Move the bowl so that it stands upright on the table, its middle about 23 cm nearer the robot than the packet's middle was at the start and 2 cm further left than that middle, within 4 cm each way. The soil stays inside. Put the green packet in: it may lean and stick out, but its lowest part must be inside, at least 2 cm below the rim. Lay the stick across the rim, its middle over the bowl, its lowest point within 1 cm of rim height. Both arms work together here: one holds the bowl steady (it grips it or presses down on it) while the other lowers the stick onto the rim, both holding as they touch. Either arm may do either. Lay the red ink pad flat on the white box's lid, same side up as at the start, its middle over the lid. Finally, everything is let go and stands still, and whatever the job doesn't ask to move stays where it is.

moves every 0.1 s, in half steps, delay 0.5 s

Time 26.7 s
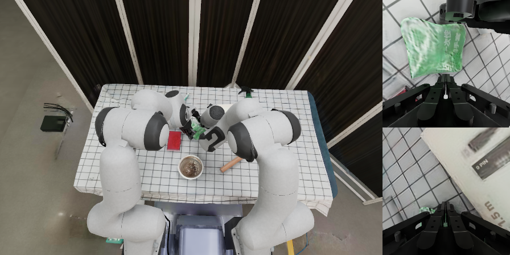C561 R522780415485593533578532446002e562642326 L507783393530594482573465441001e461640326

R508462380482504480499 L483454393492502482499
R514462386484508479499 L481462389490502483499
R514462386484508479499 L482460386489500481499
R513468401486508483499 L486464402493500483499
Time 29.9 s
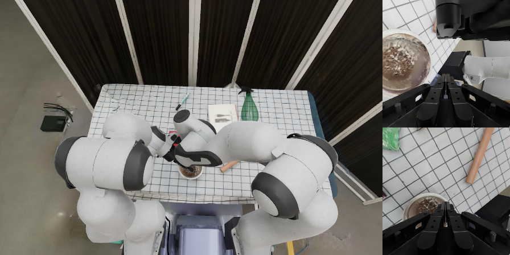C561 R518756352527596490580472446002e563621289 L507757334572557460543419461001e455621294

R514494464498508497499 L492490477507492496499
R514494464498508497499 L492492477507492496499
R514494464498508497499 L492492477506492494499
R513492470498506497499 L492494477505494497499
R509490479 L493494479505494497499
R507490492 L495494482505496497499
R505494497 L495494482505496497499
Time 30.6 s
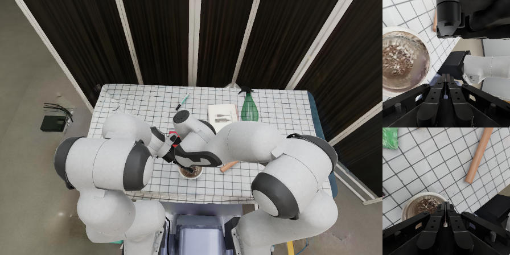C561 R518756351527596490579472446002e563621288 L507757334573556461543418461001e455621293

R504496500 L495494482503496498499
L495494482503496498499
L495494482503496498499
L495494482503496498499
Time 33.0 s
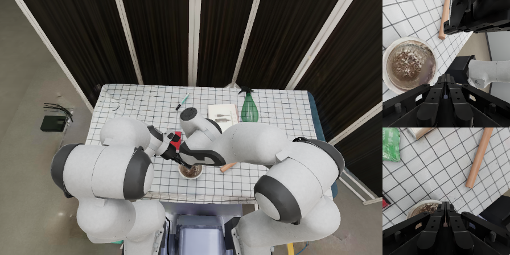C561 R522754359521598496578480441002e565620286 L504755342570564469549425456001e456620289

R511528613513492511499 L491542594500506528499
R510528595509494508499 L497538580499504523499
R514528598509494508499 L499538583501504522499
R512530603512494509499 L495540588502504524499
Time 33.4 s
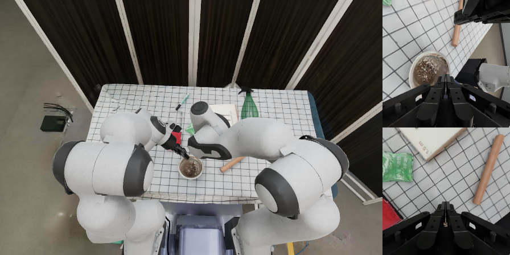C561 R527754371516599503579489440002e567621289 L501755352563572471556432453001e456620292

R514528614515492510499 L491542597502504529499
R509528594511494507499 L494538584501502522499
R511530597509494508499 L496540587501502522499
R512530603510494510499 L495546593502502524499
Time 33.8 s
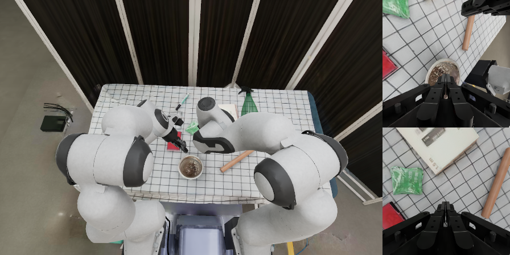C561 R529754382511599509580497440002e568622294 L500757362555578472561439450001e455622298

R515530616514492513499 L494548602504502528499
R513530596512494509499 L498544586504500523499
R507540597512494509499 L514554582502500520499
R497548600513494511499 L525566578501500518499
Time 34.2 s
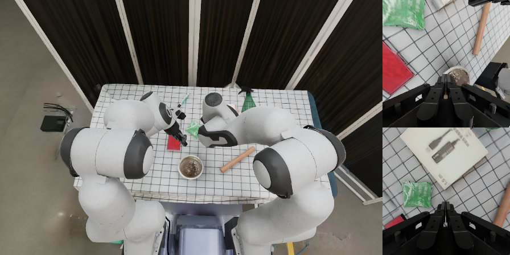C561 R532755393506599516580505440002e569624299 L498758372548584473566446448001e454624303

R490552609516492512499 L531574579501500518499
R474566588513492511499 L532572569501500513499
R465572564508494507499 L527564556500500512499
R456574541505494504499 L518556545500500509499
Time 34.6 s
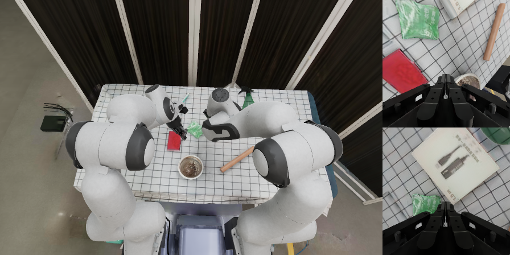C561 R535755405501597522580513441002e570627306 L497760382540588475570454446001e455627309

R451566528504496502499 L510546538500500509499
R454556524 L507540533500500509499
R463546523 L505536529500500509499
R471540521 L504534528500500509499
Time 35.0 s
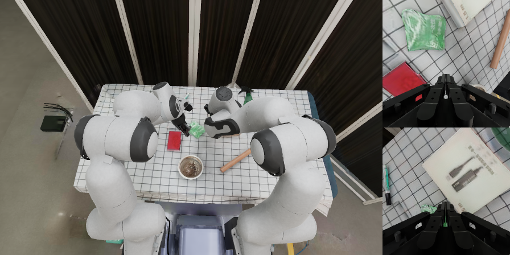C561 R533760415495596529580521444002e570631313 L502765388536590476571456445001e456631316

R477536520 L501534527501500511499
R479536519 L501534527501500511499
R478538517 L500532525501498511499
R477540516 L500532525500498509499
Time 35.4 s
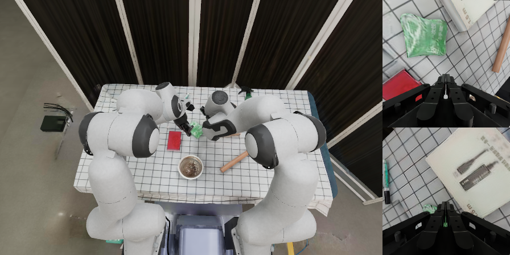C561 R528766415494596529581522445002e568634318 L504767389537590475571456445001e456633319

R477538516 L500532525500498509499
R480536518 L500532525500500509499
R486532520 L502532524500500509499
R488528520 L502532524500500509499
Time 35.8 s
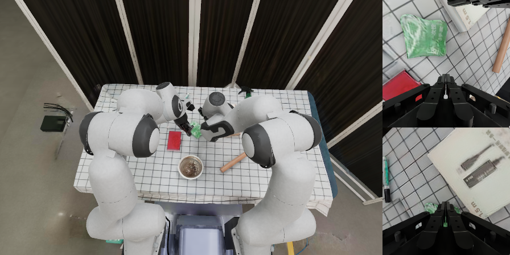C561 R526767415494595529581522445002e566635319 L504767390536590475571456445001e456633319

R491528521 L502532524500500509499
R489528522 L502532524500500509499
R488528520 L503530521499500507499
R488528520 L503526514
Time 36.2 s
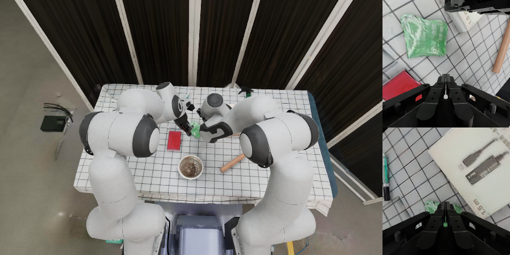C561 R524769414494596529581522445002e565636320 L504767390536590476571456445001e456633319

R488528520 L500518509
R488528520 L498508504
R488528520 L497502502
R491528517 L496500500
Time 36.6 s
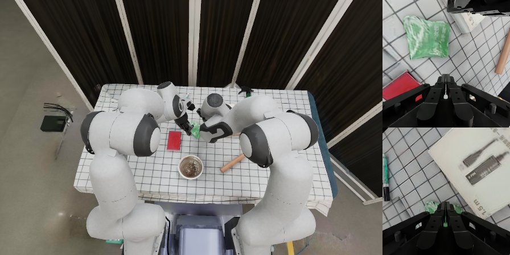C561 R524768414494595529581522445002e565636320 L504769392534591476572459445001e457634321

R494524510
R497516506
R499506503
hold
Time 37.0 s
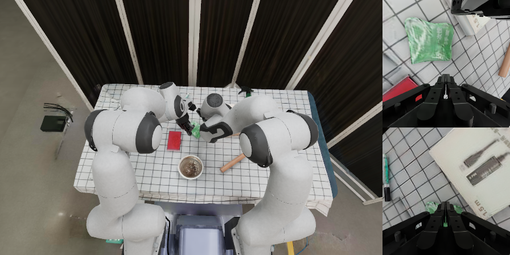C561 R524769415494595530581522446002e565637321 L504772393533591475573458445001e457636323

hold
hold
R502498496
R502498496
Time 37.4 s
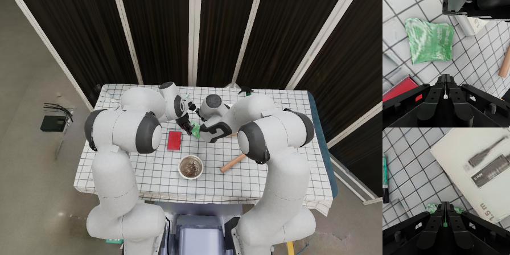C561 R523772417494595530581522446002e565639323 L504772393533591475573459445001e457636323

R502498496
R502498496
R502498496
R502498496
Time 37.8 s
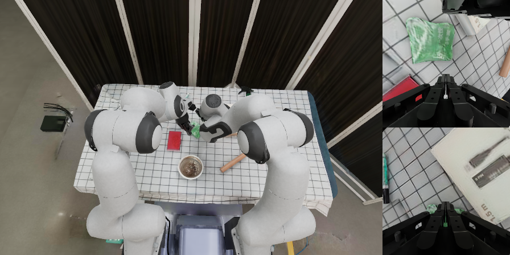C561 R523772417494595530581523446002e565639324 L504772393533591475573459445001e457636323

R502498496
R502498496
R503508501501502502499 L500510500
R505520504 L501522502
R506534510 L502536503
R505546513 L504548502
R502542512 L504542502
R497538515 L505538504
R494532517 L504532507
R492528518 L503526510
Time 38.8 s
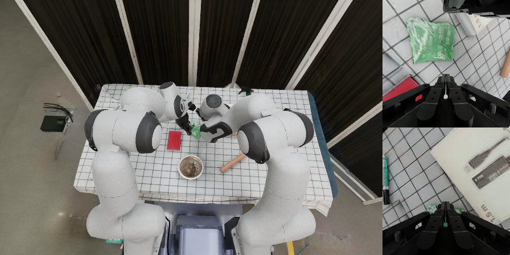C561 R524773418494595531580523445002e565640324 L504773393533591476573459445001e457637324

R491526517 L504524511
R491520517 L504518511
R492518514 L505516513
R492518514 L504514511
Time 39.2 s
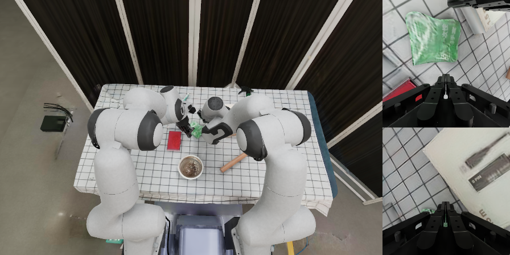C561 R525778418493595530580523445002e565642327 L504779392532591476574460446001e458639327

R493518513 L504514511
R493518513 L504514511
R493518513 L504514511
R493518513 L504514511
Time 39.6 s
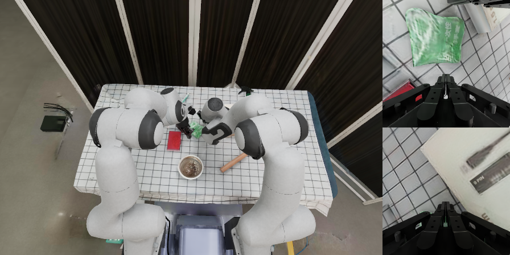C561 R525780419493595530580523445002e564644329 L504781392532591475574460446001e458641328

R493516513 L504514511
R491516512 L503514510
R491514512 L503512510501506497499
R491510512 L503510510501506497499
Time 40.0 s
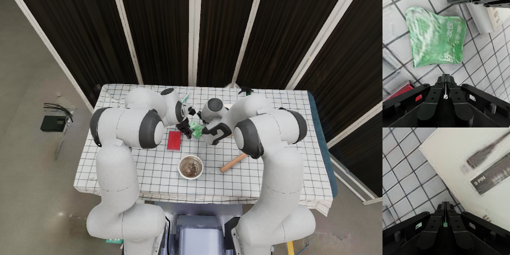C561 R525782419493595530580523445002e564645329 L504783393532591476574460446001e458642329

R493510511 L504506511502504496499
R493508511 L504506511
R494508510 L505504509
R493508511 L505504509
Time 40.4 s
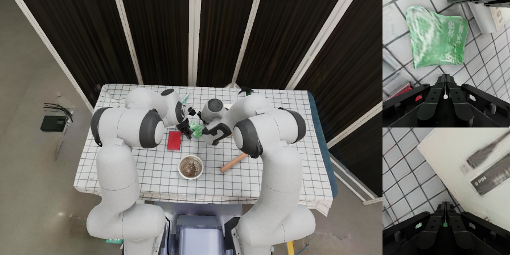C561 R525783419493595530580523445002e563646330 L504784393532592475574460446001e458642330

R493508511 L504504507
R493508511 L504504507
R493508511 L504504507
R494508510 L504504507
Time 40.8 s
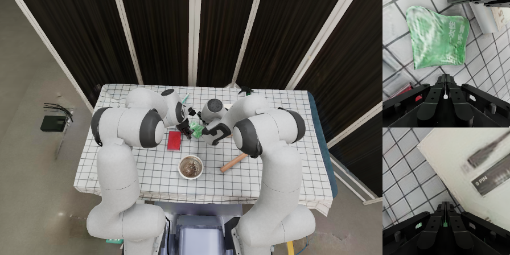C561 R525783419493595530580523445002e563646330 L504784393532592476574460446001e458642330

R493508508 L504504507
R495506507 L504504507
R498504504 L504504507
R498504504 L505502504
R499504503 L505502504
R499504503 L504502502
R499504503
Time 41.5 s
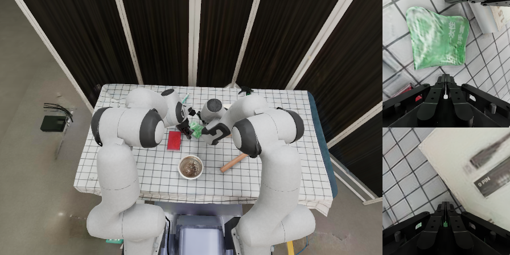C561 R525784420493595530580523445002e563647331 L504784393532592476573460445001e458643330

R499504503
R499504503
R499504503
R499504503
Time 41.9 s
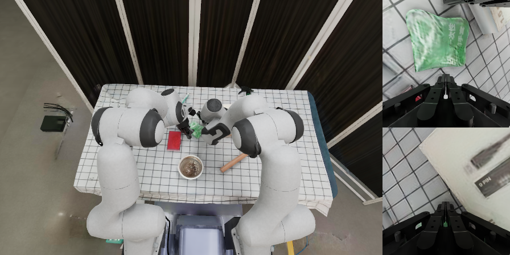C561 R525784420493595531580523445002e563647331 L504785394532592476573460444001e458643331

R499500498 L505500502
R501498493 L509500504
R503498485 L513500507
R505498476 L518500508
R507498468 L521500509
R510498460 L526500509
R505498456494502501499 L520500503
R501498449490502503499 L514500497
R497500442483500507499 L508500491
R494500437478500510499 L507500489
R500500500500500500499 L500500500500500500499
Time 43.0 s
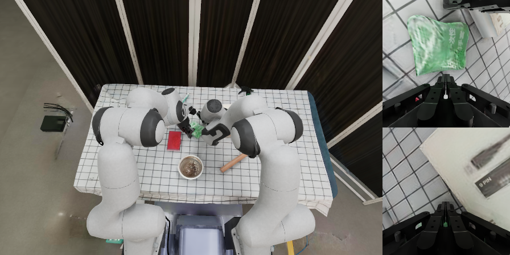C561 R525784420493594532580525446002e562647331 L505784396533592476572460444001e458644331

hold
R506500510
R502500508
R504500507
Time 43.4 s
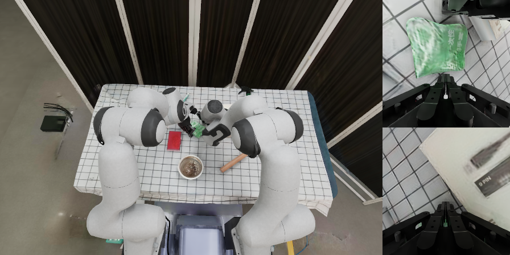C561 R525784420492594532580525445002e562647331 L506784396533592477572460443001e458644332

R504500502
R503500501
hold
hold
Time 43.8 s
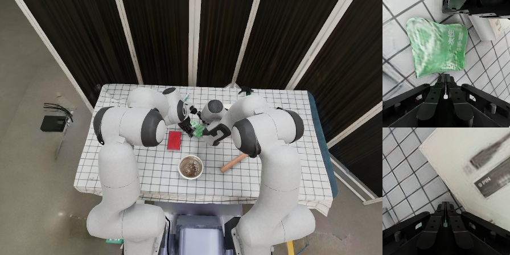C561 R525784421492594532580526445002e563647331 L506784396533592477572460443001e458644332

R502496499496498498499 L499498498498498501499
R502494499495498496499 L499498498497496502499
R502494495495498496499 L500496496
R500494488496498498499 L501496493
R498494480 L500496488
R497494474 L501496486
R497494467 L503496485
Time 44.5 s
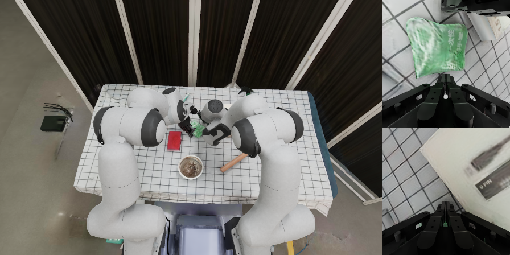C561 R525784421492594532580525445002e563647331 L506784396533592477572460443001e458644332

R497494463 L505498484
R500496459494498501499 L505498484
R498496453490498503499 L506498485
R497498449487498505499 L506500485
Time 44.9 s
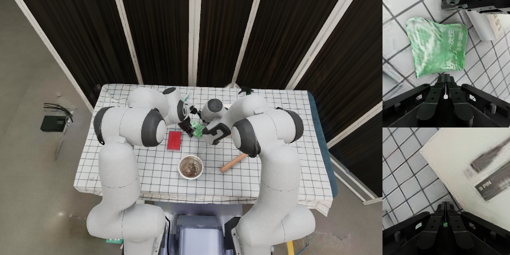C561 R525784421493594532580525445002e563647331 L506784396533592476572460443001e459644332

R495498443483498507499 L507500487
R494500441480498509499 L507500487
R496500440476498511499 L507500489
R494500441476498514499 L509500488
R494502444476496514499 L510500490
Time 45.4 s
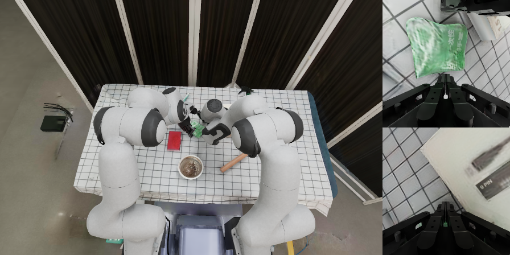C561 R525784421492595532580525445002e564647331 L506784396533592476572460443001e459644332

R493502451477496513499 L510500490
R486502451479496512499 L510500490
R482502455483496510499 L510500490
R481502458486494508499 L510500490
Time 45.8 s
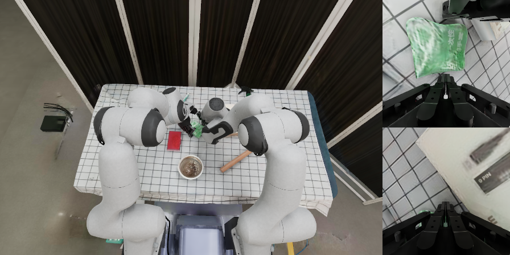C561 R524784418488596525578525443002e569647332 L506784396533592476572460443001e459644332

R477502460489494504499 L510500490
R477502460490494503499 L510500490
R477502460490494503499 L510500490
R477502460490494503499 L510500490
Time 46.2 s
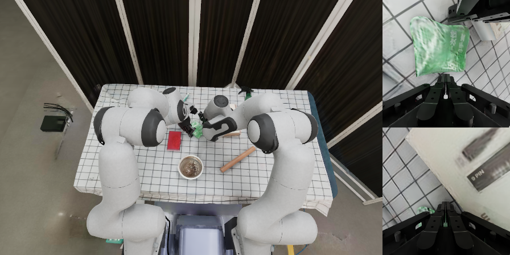C561 R525784416484597519577525441002e575647333 L506784396533592476572460443001e459644332

R477502460490494503499 L510500490
R477502460490494503499 L510500490
R476500458484494509499 L509498492502496496499
R474498457477494513499 L510498494508496491499
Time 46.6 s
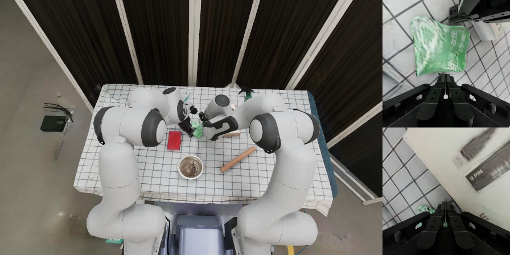C561 R525784416483597519576525441002e577648333 L506784396533592476572460443001e458644332

R471496457474494515499 L510496494512496489499
R469494458475492517499 L511494496516496488499
R462488457478492517499 L510486497519496489499
R458482457478492517499 L508478498519496489499
R456464458479494516499 L506460499517496490499
R453448458480492514499 L504440500516496491499
R453428449483492510499 L503414489508496491499
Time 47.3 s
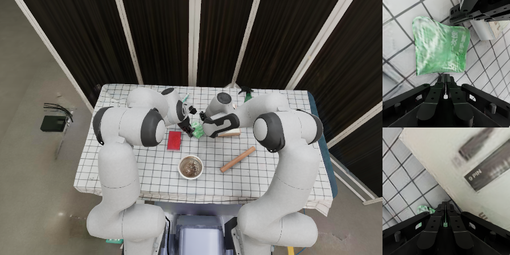C561 R526783416480597513575524439002e581648333 L506784396536591478570458442001e458644331

R462412446486492503499 L499394470504496491499
R484406431485494494499 L491392436496498489499
R500406410486494487499 L486398402489500485499
R507416390483496482499 L485414380486500483499
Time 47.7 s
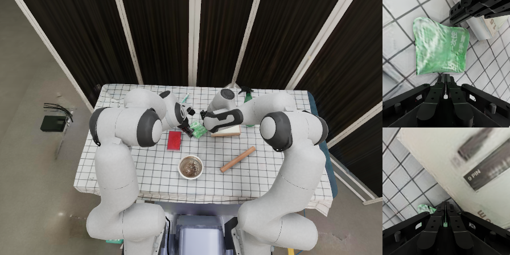C561 R524781414475597506574523437002e585648333 L506784397541590485569459440001e456642329

R510428372481498479499 L483428369484500484499
R514446386485498481499 L483448388487500489499
R514452386485498481499 L484452387487500489499
R514454382484498479499 L488450385485500486499
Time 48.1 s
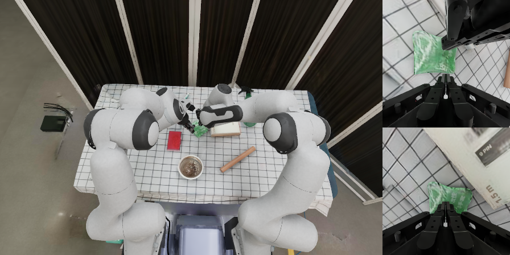C561 R518772410474596499575520437002e584644329 L508772396547587486567455441001e454637324

R511462397486500483499 L490456400489500488499
R510458391485500481499 L487454395489500488499
R508454385484500479499 L486452391488500486499
R511460397486500483499 L488456401489500488499
